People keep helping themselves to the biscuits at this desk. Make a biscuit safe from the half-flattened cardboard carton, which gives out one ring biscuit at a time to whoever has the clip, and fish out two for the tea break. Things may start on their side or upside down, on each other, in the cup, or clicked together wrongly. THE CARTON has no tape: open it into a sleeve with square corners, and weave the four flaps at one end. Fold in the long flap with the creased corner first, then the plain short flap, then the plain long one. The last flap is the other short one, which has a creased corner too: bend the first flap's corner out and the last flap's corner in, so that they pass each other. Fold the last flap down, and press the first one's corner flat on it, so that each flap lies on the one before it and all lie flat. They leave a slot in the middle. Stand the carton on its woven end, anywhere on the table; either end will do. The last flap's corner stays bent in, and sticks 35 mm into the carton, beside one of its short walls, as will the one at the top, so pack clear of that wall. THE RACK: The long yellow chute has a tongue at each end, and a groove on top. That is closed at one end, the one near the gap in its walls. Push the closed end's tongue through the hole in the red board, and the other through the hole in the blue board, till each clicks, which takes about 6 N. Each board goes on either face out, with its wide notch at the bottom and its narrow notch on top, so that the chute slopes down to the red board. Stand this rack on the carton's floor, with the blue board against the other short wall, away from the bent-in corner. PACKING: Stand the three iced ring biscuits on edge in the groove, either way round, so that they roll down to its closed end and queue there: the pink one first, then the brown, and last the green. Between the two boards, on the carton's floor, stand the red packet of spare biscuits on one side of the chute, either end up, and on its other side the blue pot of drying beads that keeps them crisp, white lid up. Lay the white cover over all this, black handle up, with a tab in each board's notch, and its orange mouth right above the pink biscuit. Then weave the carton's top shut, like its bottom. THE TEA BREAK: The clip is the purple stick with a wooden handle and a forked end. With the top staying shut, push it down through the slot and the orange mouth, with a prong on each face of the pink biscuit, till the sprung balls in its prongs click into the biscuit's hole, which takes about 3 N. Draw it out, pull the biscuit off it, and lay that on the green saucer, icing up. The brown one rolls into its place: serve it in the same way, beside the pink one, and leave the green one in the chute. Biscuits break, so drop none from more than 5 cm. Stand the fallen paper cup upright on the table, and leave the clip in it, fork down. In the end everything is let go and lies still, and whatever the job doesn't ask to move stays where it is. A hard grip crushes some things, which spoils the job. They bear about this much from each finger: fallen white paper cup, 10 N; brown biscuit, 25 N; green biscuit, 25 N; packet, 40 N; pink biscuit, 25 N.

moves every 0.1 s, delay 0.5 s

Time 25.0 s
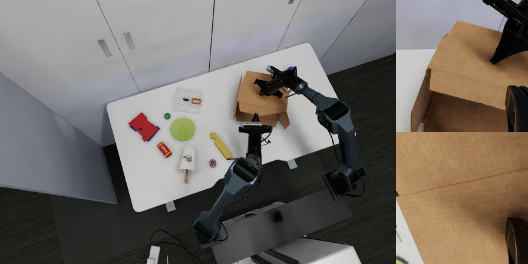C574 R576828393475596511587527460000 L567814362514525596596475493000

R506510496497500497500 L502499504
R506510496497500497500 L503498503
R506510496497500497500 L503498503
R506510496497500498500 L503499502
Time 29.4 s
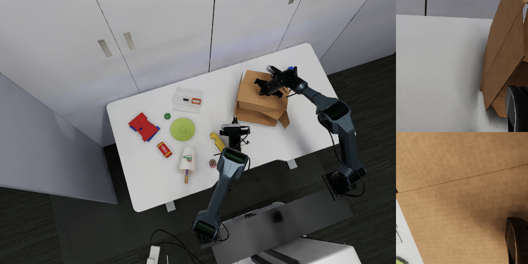C574 R576828393475596511587528460000 L545842366508535593597477500000

R505509497498500498500 L531504498
R505509496497500498500 L532507496
R506510495497500497500 L530509501
R506509496497500497500 L529509507
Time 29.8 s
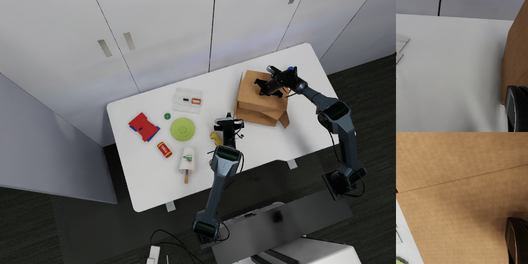C574 R576828393475596511587528460000 L540840374507537593597476503000

R505509496498500498500 L525507515
R505509496498500498500 L522504521
R505509496498500498500 L521502503501502499500
R506510496497500497500 L522501482502503499500
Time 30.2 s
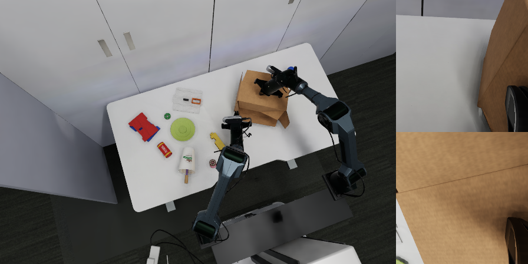C574 R576828393475596511587528460000 L550841374507537593597476502000

R505510495497500497500 L525501466502504499500
R505509495497500498500 L518499472502503499500
R505509496498500498500 L521496479504503498500
R505509496498500498500 L526492484506503497500
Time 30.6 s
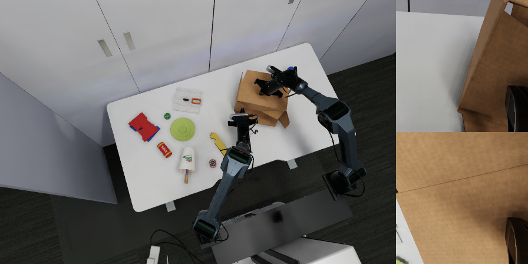C574 R576828393475596511587528460000 L558844379507538592597476503000

R506510496497500497500 L530492483506504497500
R505510495497500497500 L535497483505505498500
R505509495497500498500 L537499486504505498500
R505509496498500498500 L536498490505505498500
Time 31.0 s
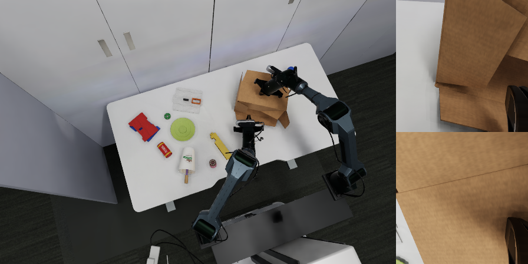C574 R576828393475596511587528460000 L566846370512537592597477497000

R505509496498500498500 L527496494504503498500
R505510495497500497500 L522496497504502498500
R505510495497500497500 L519496499504501499500
R505509495497500498500 L517497500503501499500
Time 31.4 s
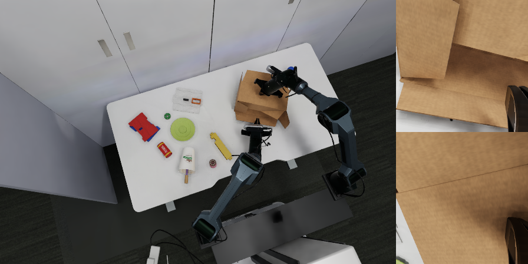C574 R576828393475596511587528460000 L578846364520532592596476488000

R505509496497500498500 L515497499503501499500
R505509496497500497500 L512498500
R505509496497500497500 L509499500501500499500
R505509496498500498500 L508499500
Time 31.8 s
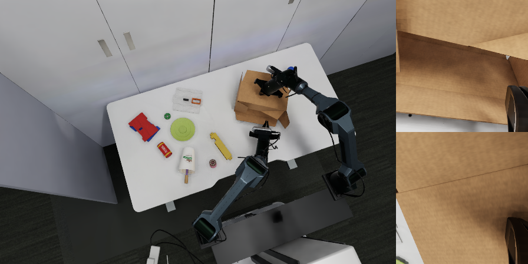C574 R576828393475596511587528460000 L588845363525529592595475482000

R505509496498500498500 L507500499501500499500
R505509496498500498500 L508500499
R506510495497500497500 L508500499501501499500
R506510495497500497500 L505500499
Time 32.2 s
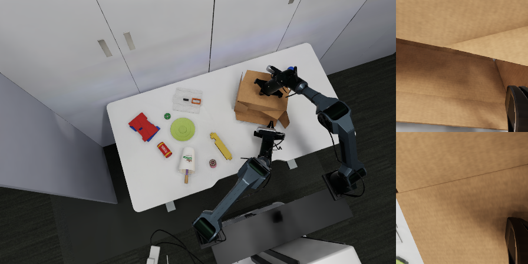C574 R576828393475596511587528460000 L593845363528526592594475479000

R505509495497500498500 L502500500
R505509496497500498500
R505509496497500498500
R506510496497500497500
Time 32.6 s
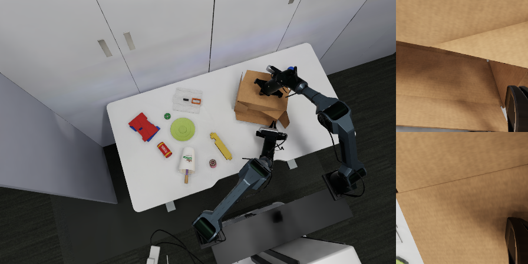C574 R576828393475596511587528460000 L596845363529525592594475477000

R505509496498500498500
R505509496498500498500
R505509496498500498500
R506509495497500497500
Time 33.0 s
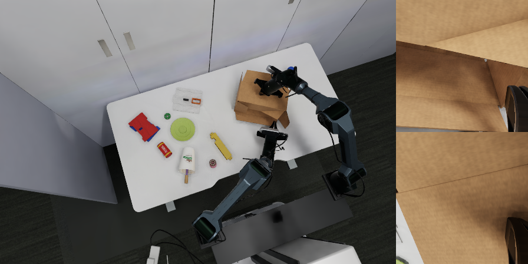C574 R576828393475596511587528460000 L596845363529525592594475477000

R506510495497500497500
R505510495497500498500
R505509496498500498500
R505509496497500498500
R505509495497500497500
R506509495497500497500 L501500506
R505509496498500498500 L502502513
R505509496498500498500 L503504517
R505509496498500498500 L501506519
R505510495497500497500 L495498514
R506510495497500497500 L489489509
R505509495497500498500 L486482503
R505509496497500498500 L487476499
R505509496497500498500 L488475498
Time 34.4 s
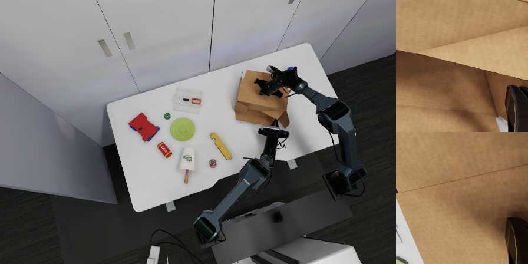C574 R576828393475596511587528460000 L599845366530523593593473477000

R505509496497500498500 L488471501
R505509496498500498500 L491475504
R505509496498500498500 L494480506
R505509496498500498500 L485494501502500502500
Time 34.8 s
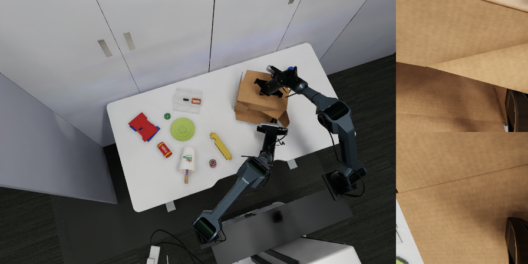C574 R576828393475596511587528460000 L595843367529526592594474478000

R506510495497500497500 L474505496500501505500
R506510495497500497500 L468512493500501507500
R506510495497500498500 L465517489499502507500
R505509496497500498500 L464517486498502507500
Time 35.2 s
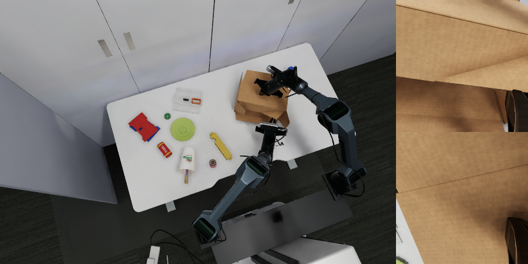C574 R576828393475596511587528460000 L593838366529527592594475478000

R505509496497500497500 L468515484498503506500
R506510495497500497500 L468515487498504506500
R505509496498500498500 L467516490497504506500
R505509496498500498500 L470514493497504505500
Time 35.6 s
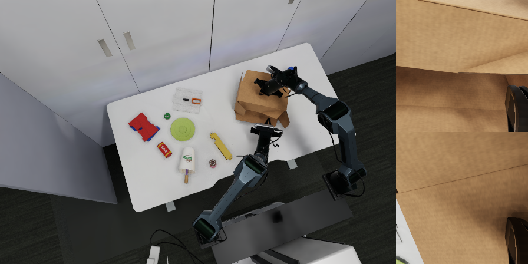C574 R576828393475596511587528460000 L586842364528530591595480477000

R505509496498500498500 L470517500497504506500
R506510495497500497500 L470520507497504507500
R506510495497500497500 L469523509497504508500
R505509495497500498500 L467528510495504510500
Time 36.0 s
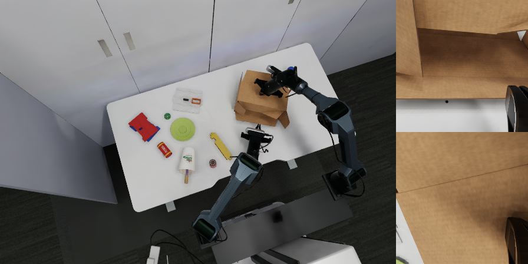C574 R576828393475596511587528460000 L574850358528538588596488474000

R505509496497500498500 L467529512495505510500
R505510496497500497500 L477521509496504508500
R505509496497500497500 L490512513498503505500
R505509496498500498500 L501505518499502502500
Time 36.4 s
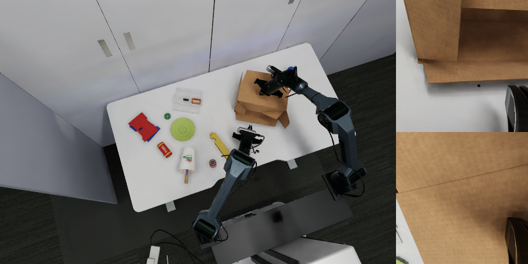C574 R576828393475596511587528460000 L565854359529542586596492472000

R505509496498500498500 L503502514
R505509496498500498500 L500502507
R506510495497500497500 L500501509
R506510495497500497500 L501498517
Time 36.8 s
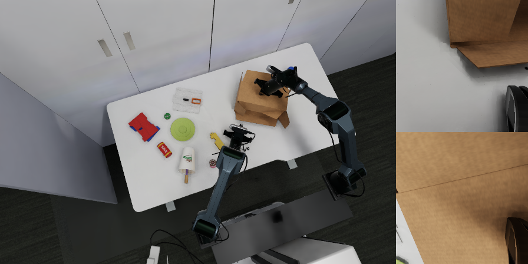C574 R576828393475596511587527460000 L556862364527548583595499469000

R505509495497500498500 L501488516
R505509496498500498500 L500479511
R506509496498500498500 L501474515
R506510495497500497500 L503470523
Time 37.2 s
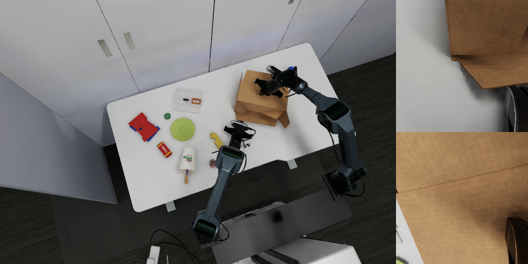C574 R576828393475596511587527460000 L557861368528548583595499468000

R506510495497500497500 L504474530
R506510495497500498500 L505476536503501500500
R505509495497499498500 L504475531505501500500
R503509493497499497500 L503477523507501499500
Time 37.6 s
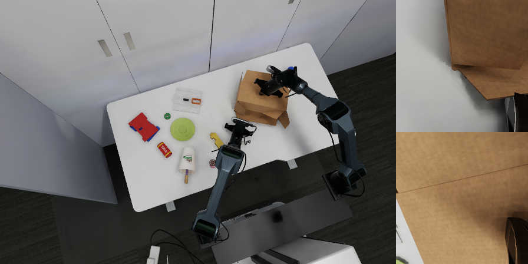C574 R576828393475596511587527460000 L558860371528551581595499468000

R502509491497499497500 L502478516507501499500
R502509491497499497500 L502478514507500499500
R503509491496499498500 L504478498506500496500
R503509491496499498500 L506477483506500494500
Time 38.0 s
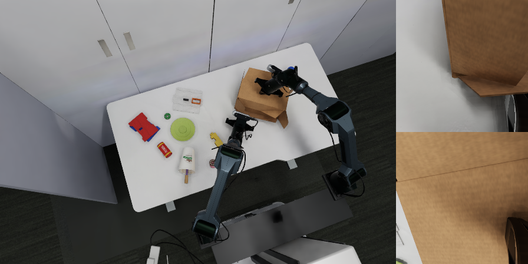C574 R577828395475596513587528459000 L559858377527555579595498468000

R502509491496499497500 L508477470505500492500
R501509490496498497500 L509483475503500493500
R502509490496498498500 L514487473500500490500
R502509491496499498500 L518490468497499487500
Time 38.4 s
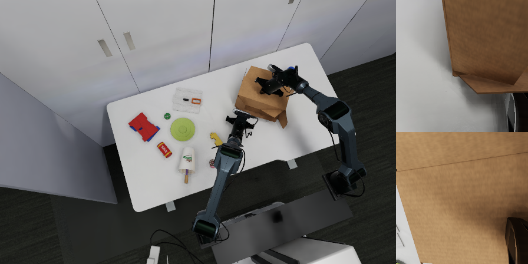C574 R577828395475596513587528459000 L559857378528555579595499468000

R502509491496498497500 L514494473497499489500
R501509490497498497500 L523492482496499487500
R502509490496499498500 L529489489496498484500
R502509491496499498500 L528489492496498485500
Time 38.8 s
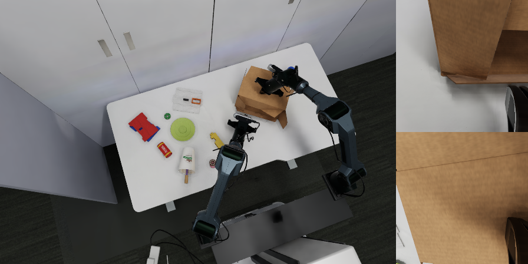C574 R577828395475596513587528459000 L562850371531548582594493468000

R502509491496499497500 L532486493496499484500
R501509490496498497500 L533484494495498482500
R502509491496499498500 L528486494496498484500
R502509491496499498500 L531486492495499483500
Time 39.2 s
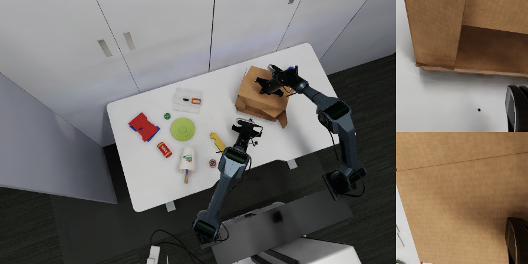C574 R577828395475596513587528459000 L570847365537545581593478469000

R502509491496499497500 L532486491494499482500
R502509490496498497500 L528487492494499484500
R502509490496499498500 L530485490494499484500
R502509491496499498500 L533484488493500483500
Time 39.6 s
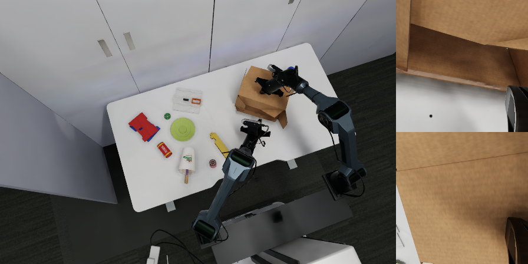C574 R577828395475596513587528459000 L580842363544541580588463471000

R502509491496499497500 L528487489494500485500
R502509490496498497500 L529486488493500484500
R501509490496499498500 L530485487492500483500
R502509491496499498500 L527487488493500485500
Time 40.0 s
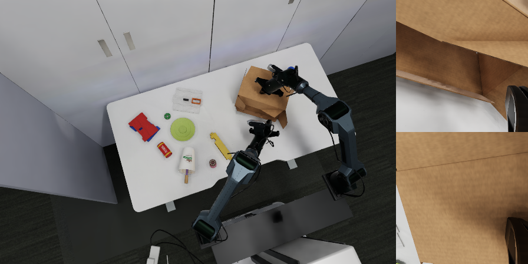C574 R577828395475596513587528459000 L590838361550536579580446474000

R502509491496499497500 L526488493494500486500
R501509490496498497500 L523490499495500488500
R501509490496499498500 L520493502495499490500
R502509491496499498500 L516500500494499493500
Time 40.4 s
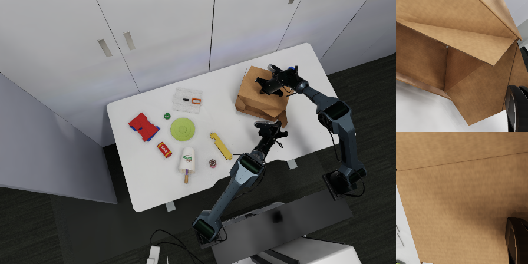C574 R577828395475596513587528459000 L602832357557531576567429478000

R502509491496499497500 L509508497495500497500
R502509490496499497500 L506513500495500499500
R502509490496499498500 L504514503496500501500
R502509491496499498500 L504514504497500502500
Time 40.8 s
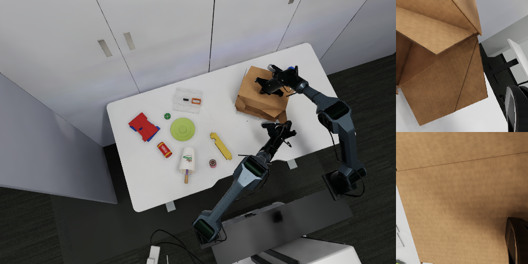C574 R577828395475596513587528459000 L611825357562523575554418480000

R502509491496499497500 L503514504497500502500
R501509490496498497500 L503514504497500502500
R502509491496499498500 L503514504497500502500
R502509491496499498500 L502514503497499502500
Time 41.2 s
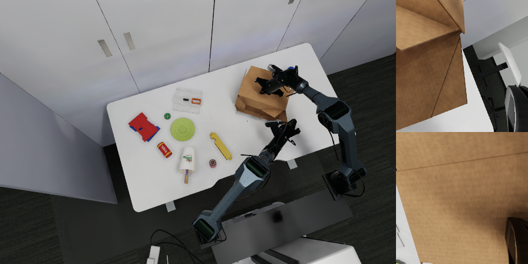C574 R577828395475596513587528459000 L615825358563522575550415482000

R502509491497499497500 L500513501497499502500
R502509490496498497500 L498513499497500503500
R502509490496499498500 L498512498497500503500
R502509491496499498500 L498512498497500503500
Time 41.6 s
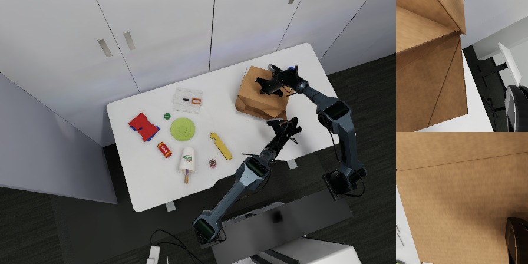C574 R577828395475596513587528459000 L617825360563521575550415482000

R502509491496499497500 L498511498498500502500
R502509490496498497500 L497511498498500502500
R502509490496499498500 L497509498
R502509491496499498500 L498507498
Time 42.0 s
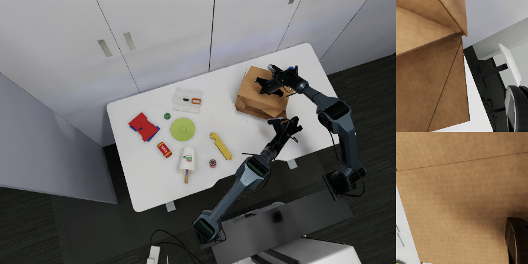C574 R577828395475596513587528459000 L617826361563522575550415483000

R502509491496499497500 L498505499
R501509490496498497500 L498504499
R501509490496499498500 L498503499
R502509491496499498500 L499502500
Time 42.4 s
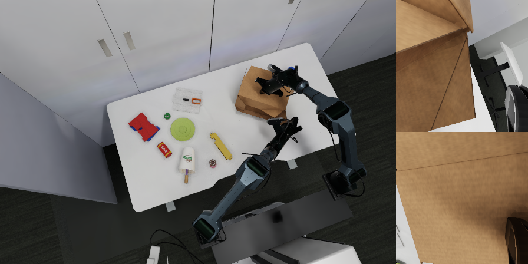C574 R577828395475596513587528459000 L617827361563523574551415484000

R502509491496499497500
R502509491496499497500
R502509490496499498500
R502509491496499498500
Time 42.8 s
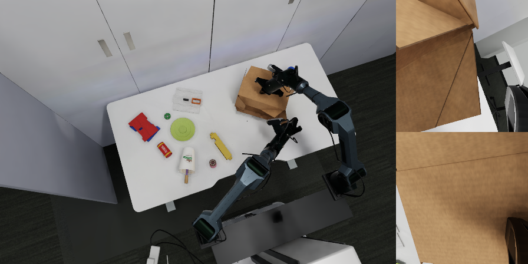C574 R577828395475596513587528459000 L617828361563524574551416484000

R502509491496499497500
R501509490497498497500
R501509490496499498500
R502509491496499498500
R503509491496499497500
R502509491496499497500 L493507501
R502509491496499498500 L486514502
R502509491496499498500 L477515502
R502509491496499497500 L473514500
R501509490496498497500 L475513504
R502509490496499498500 L478515508
